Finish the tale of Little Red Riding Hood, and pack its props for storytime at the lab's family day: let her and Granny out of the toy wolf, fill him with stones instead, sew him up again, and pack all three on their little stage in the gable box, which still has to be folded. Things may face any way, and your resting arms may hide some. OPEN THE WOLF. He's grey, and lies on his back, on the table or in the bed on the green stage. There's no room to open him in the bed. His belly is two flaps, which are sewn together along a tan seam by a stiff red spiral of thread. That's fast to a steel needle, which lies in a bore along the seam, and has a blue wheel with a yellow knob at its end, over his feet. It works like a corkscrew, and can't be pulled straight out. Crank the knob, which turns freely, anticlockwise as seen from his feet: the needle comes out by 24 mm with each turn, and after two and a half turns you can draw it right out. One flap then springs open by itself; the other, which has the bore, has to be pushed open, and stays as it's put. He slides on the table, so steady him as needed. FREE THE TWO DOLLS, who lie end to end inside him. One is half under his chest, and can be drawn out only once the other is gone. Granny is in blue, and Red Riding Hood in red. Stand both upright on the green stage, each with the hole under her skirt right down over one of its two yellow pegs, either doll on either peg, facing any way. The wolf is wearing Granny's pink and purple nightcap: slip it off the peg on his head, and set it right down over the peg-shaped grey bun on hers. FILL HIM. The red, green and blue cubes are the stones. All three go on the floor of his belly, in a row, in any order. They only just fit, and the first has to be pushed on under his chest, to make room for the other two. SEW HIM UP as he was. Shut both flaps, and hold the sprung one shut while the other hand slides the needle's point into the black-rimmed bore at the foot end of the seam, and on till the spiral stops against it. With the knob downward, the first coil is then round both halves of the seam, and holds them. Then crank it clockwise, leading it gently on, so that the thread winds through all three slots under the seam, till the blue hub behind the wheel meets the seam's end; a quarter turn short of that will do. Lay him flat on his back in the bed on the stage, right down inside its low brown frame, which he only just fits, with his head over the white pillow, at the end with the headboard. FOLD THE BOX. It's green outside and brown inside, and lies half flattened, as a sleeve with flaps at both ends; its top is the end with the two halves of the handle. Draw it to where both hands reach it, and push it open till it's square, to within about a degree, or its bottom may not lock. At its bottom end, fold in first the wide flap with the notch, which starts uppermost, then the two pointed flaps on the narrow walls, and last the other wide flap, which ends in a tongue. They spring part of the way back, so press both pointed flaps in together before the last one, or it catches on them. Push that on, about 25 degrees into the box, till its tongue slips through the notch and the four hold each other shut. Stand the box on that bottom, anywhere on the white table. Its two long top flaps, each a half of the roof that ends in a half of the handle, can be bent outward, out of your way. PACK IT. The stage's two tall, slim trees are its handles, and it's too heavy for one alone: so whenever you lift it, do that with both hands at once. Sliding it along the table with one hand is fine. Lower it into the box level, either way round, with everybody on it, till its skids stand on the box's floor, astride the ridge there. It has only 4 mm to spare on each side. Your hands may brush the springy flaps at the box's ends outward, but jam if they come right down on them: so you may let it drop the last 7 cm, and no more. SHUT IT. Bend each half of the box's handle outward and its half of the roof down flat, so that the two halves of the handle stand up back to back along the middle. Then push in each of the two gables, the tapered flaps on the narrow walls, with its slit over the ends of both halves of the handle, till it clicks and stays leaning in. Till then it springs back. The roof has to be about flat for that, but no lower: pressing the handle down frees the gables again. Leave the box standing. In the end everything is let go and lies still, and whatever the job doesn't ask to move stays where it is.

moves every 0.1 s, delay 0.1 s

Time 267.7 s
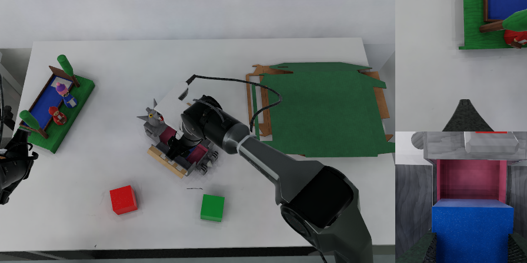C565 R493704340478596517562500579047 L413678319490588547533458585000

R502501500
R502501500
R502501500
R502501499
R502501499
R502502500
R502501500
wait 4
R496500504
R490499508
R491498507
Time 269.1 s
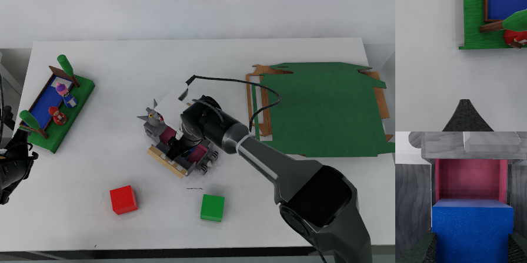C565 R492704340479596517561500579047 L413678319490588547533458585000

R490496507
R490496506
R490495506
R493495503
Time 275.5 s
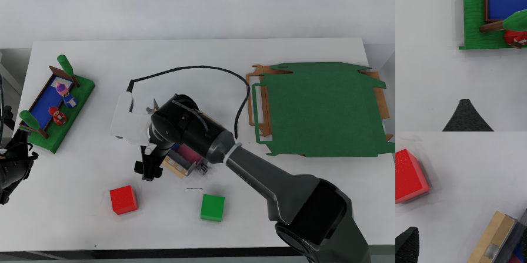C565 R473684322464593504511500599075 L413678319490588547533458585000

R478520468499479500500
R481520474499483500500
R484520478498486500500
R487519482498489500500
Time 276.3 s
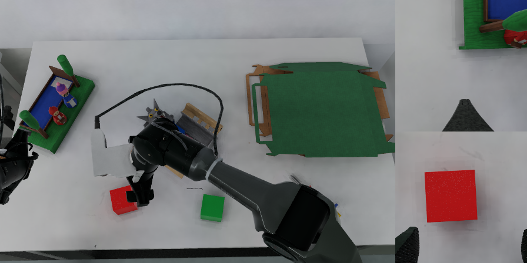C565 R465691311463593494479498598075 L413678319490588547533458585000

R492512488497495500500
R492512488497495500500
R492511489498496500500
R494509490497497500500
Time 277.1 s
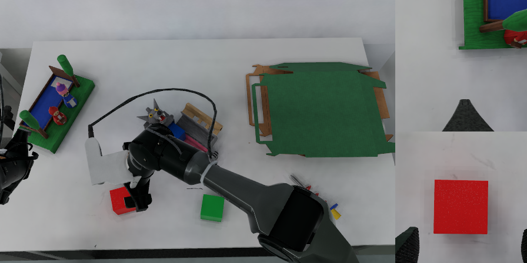C565 R462694308463593491472498596075 L413678319490588547533458585000

R497507493497500499500
R497507493497500499500
R498507493497499499500
R498507493497499499500
R498507493497499499500
R498507493497500499500
R498507493497500499500
R498507493497500499500
R497506493497500499500
R497506493
R498505494
R498504495
R498504495
R498504495
R498504495
R498504495
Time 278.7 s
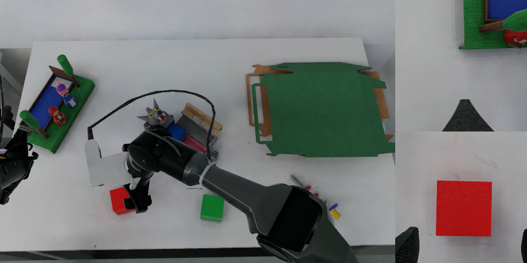C565 R462694308464593491472498596075 L413678319490588547533458585000

R499503496
R499501497
hold
hold
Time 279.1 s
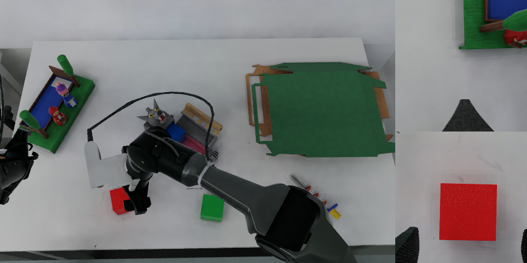C565 R462695307464593490472500596075 L413678319490588547533458585000

hold
R497508498
R494514498
R492516498
R493516499
R494513499
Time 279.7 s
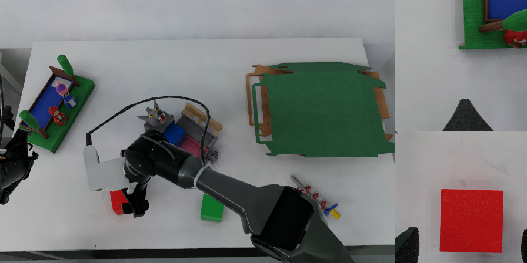C565 R460699306465593489471501596075 L413678319490588547533458585000

R495511499
R497508499
R497508500
R497508500
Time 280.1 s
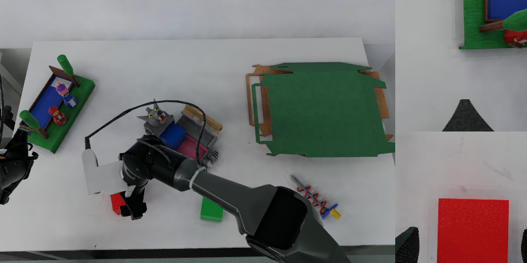C565 R459703306464593489472501596075 L413678319490588547533458585000

R497508500
R497508500
R498505500
R499503500
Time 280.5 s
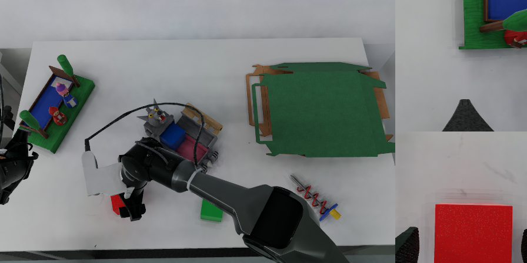C565 R458705306465593489472501596075 L413678319490588547533458585000

hold
hold
hold
R500500500500500500460
R500500500500500500460
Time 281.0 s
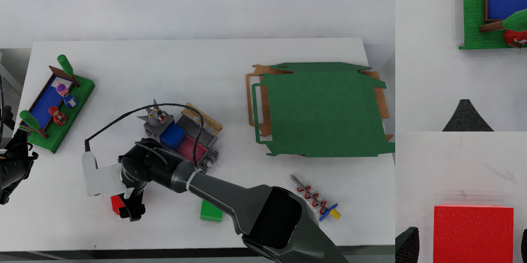C565 R458706306464593489472501596068 L413678319490588547533458585000

R500500500500500500460
R500500500500500500460
R500500500500500500460
R500500500500500500460
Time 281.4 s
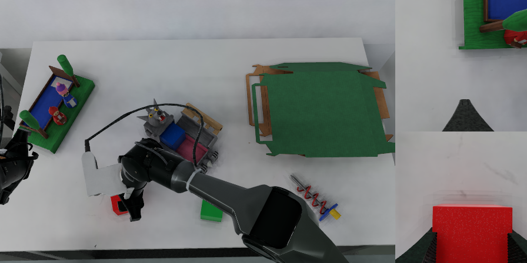C565 R458706306464593489472501596047 L413678319490588547533458585000

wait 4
R500485500
R500470500
R507459505500504501490
R514452511501509500490
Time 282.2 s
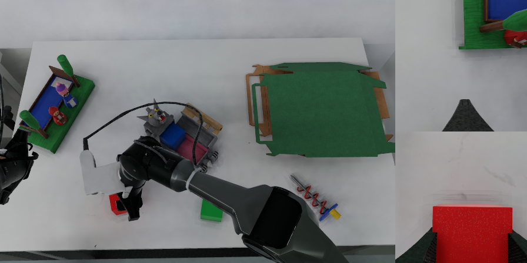C565 R457703305464593488473502596047 L413678319490588547533458585000

R523457521501515500490
R529464529502519500490
R526475526502516500490
R529484527501517499490
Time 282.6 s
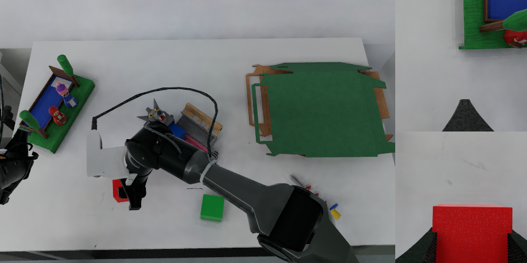C565 R463690310462592494487501599047 L413678319490588547533458585000

R531487529501520499490
R525490524502516499490
R525489528503518500490
R528489531503519500490
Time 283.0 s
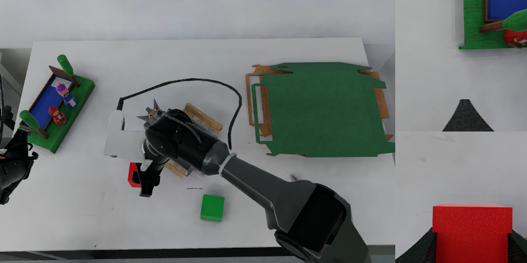C565 R471687316463593500506502600047 L413678319490588547533458585000

R523491526503516501490
R526491528503517501490
R529491530503520500490
R523492525503516500490
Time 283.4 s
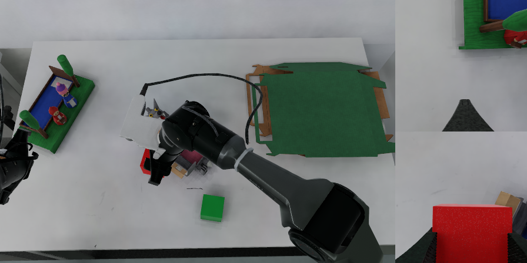C565 R479685323464593507525503597047 L413678319490588547533458585000

R526494528503517500490
R530496530503519500490
R524497525503515500490
R524501525503515500490
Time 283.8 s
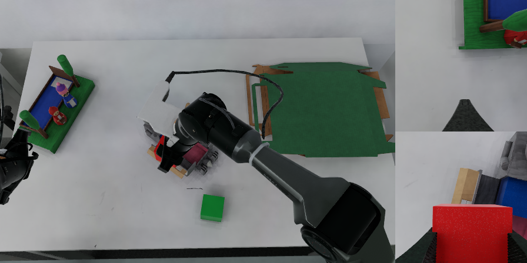C565 R487684329466593513543503590047 L413678319490588547533458585000

R522504524503514500490
R522506524503514500490
R517504521504511499490
R511505515504506499490
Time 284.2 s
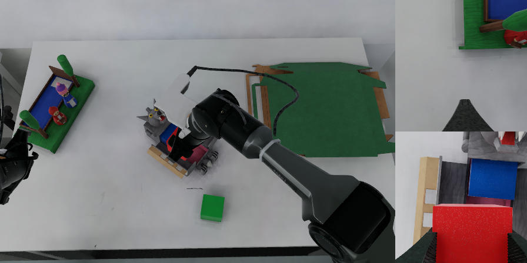C565 R493686334468593517556504583047 L413678319490588547533458585000

R507507511504503500490
R505509510504502500490
R505508510504502500490
R504507510503502500490
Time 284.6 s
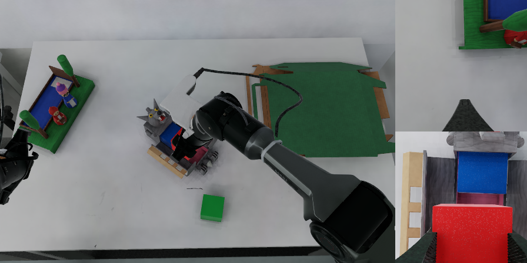C565 R495689334469593519559503580047 L413678319490588547533458585000

R504507510503501500490
R504507510503501499490
R503507510503501499490
R503505509503501499490
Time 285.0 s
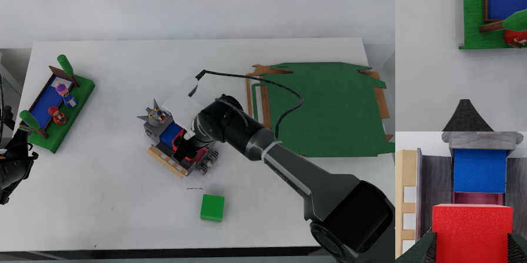C565 R496691335469593519560503580047 L413678319490588547533458585000

R503504508
R503504508
R503503508
R502502508
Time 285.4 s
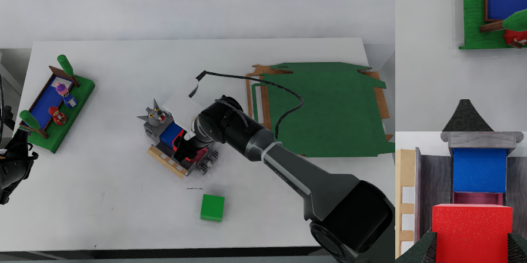C565 R496691335469593520561503579047 L413678319490588547533458585000

R502502508
R502502508
R502502508
R502502508
R502502508
R503502508
R503502508
R502501506
R502501505
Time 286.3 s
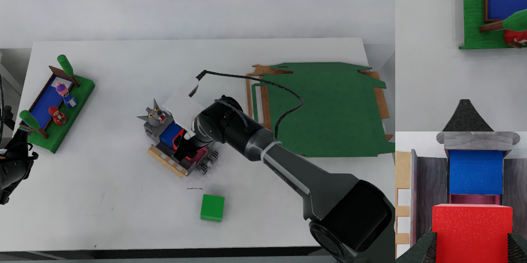C565 R496692336469593521561502579047 L413678319490588547533458585000

R502500504
R502500504
R502500504
R502500504
R502500504
R502500504
R501500504
R501500503
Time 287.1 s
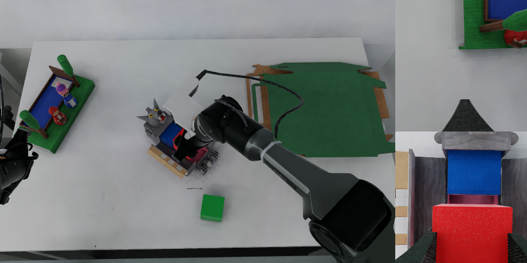C565 R496692336470593521561502579047 L413678319490588547533458585000

R501500503
R501500503
R501500503
R502505505
R502510506
R503515505
R503517504500498500490
R501514502
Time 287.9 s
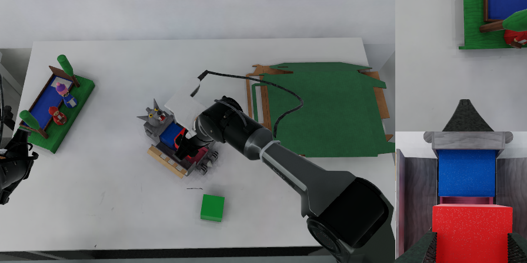C565 R497695338470593522562501579047 L413678319490588547533458585000

R500511501
R498508499
R498508498
R498509498
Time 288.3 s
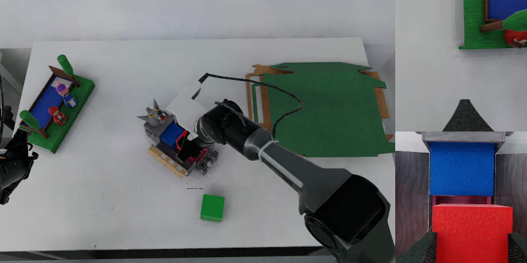C565 R497699339470593522561501579047 L413678319490588547533458585000

R498511497
R499512497
R499514497
R498516497
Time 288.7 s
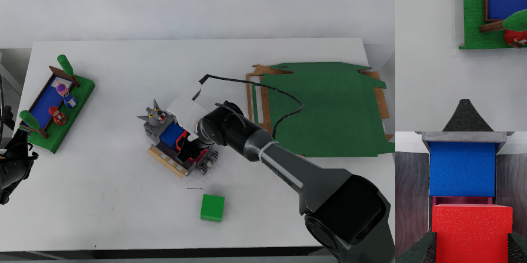C565 R497699339469592523561501579047 L413678319490588547533458585000

R498519497
R498519497
R498518497
R498518497
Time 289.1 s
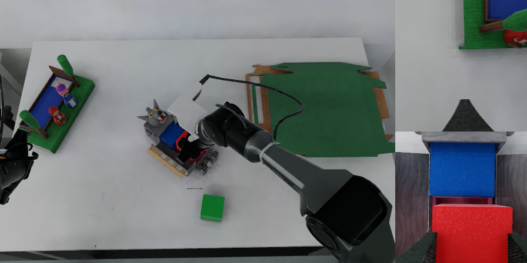C565 R497699339469592524561501579047 L413678319490588547533458585000

R498518497
R499518497
R499519497
R499518497
R499518497
R499519497497499499490
R497502497498499500490
R496486497499499502490
R497483497499499501490
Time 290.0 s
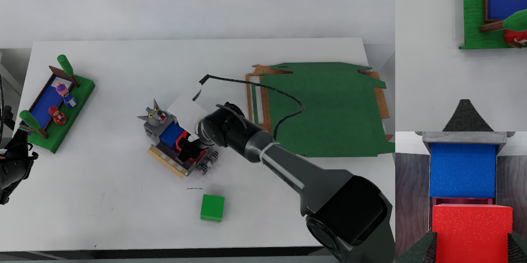C565 R497699339468592524561501579047 L413678319490588547533458585000

R498482497498499499490
R500480497
R501479496498499499490
R501484497
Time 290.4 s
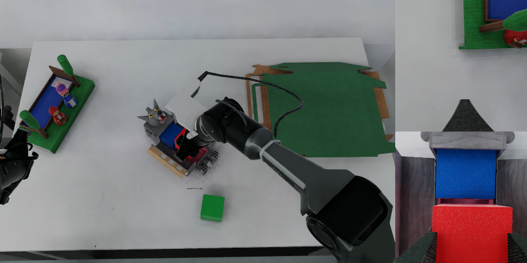C565 R496696338469593522560502580047 L413678319490588547533458585000

R501488498
R501492498
R500492499
R500492499
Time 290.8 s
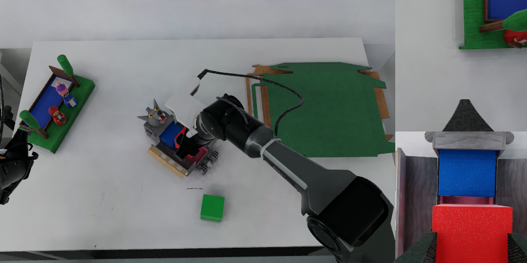C565 R497694338469593521560502580047 L413678319490588547533458585000

R500493499
R500493499
R500493499
R500493499
R500493499
R500494499
R500495499
R500497499
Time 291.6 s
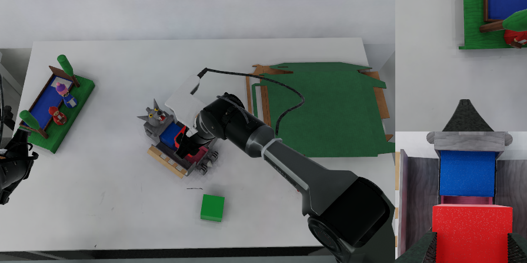C565 R497693338469593521560502580047 L413678319490588547533458585000

hold
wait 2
R500506500
R500511500
R500516500501500499490
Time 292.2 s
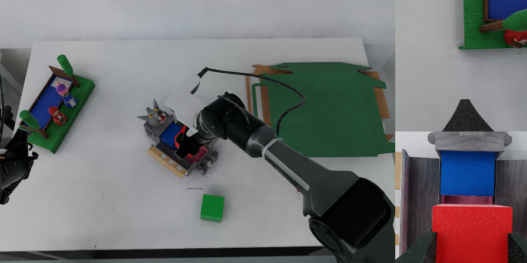C565 R497692338469593521560502580047 L413678319490588547533458585000

R500521500
R499520500
R499518500
R499517499
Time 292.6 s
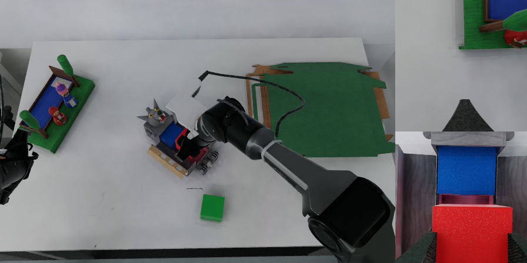C565 R497695338469593521560502580047 L413678319490588547533458585000

R498516499
R498518499
R498518499
R498518499
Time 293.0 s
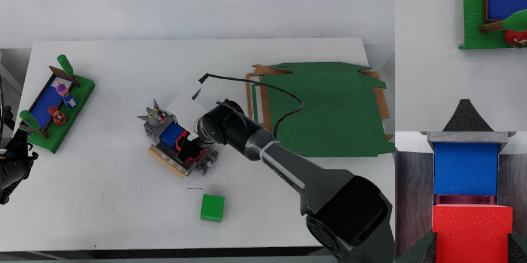C565 R497698338469593522561502579047 L413678319490588547533458585000

R498517498
R498518498
R499519498
R499516498
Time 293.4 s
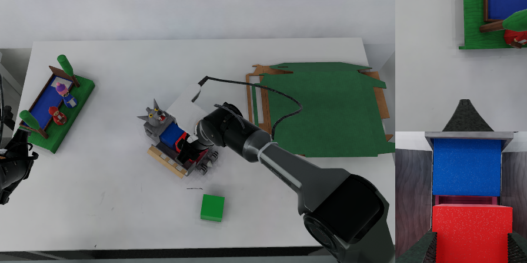C565 R497701338469593522561501580047 L413678319490588547533458585000

R499512498
R499510499
R499509499
R499509498
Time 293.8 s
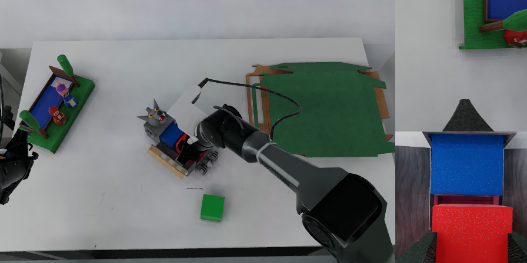C565 R497702338469593522561501579047 L413678319490588547533458585000

R499508498
R499508499
R499508498
R499508498
R499508498
R499508498
R499508498
R499508498
R499507499
R499505499
R499503499
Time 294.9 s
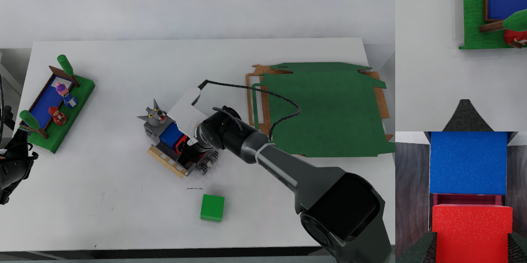C565 R497704338470593521561501579047 L413678319490588547533458585000

hold
R495500503
R491499507
R487497510
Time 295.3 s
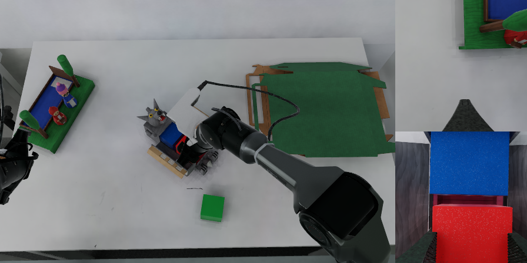C565 R496705338470593521561501580047 L413678319490588547533458585000

R486496510
R490497506
R491497505
R492496505
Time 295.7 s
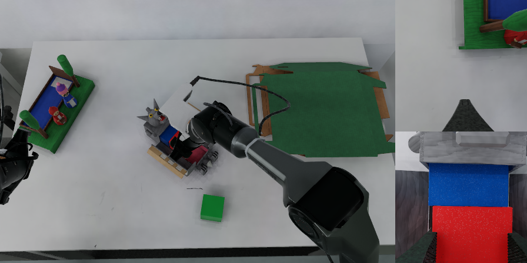C565 R492705341469593521560502580047 L413678319490588547533458585000

R492496506
R495497504
R495497504
R494497504
